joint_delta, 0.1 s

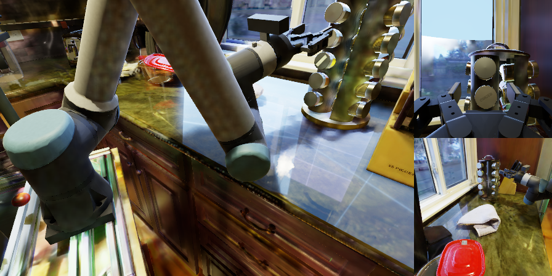R joints -211 -59 123 -260 -55 10, 620 -54 262, 97 8 23, 8 -100 0, 66. Camera 144 -453 355, 34 75 -57, 90 -44 -5

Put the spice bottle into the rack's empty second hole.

R491482514502508504499
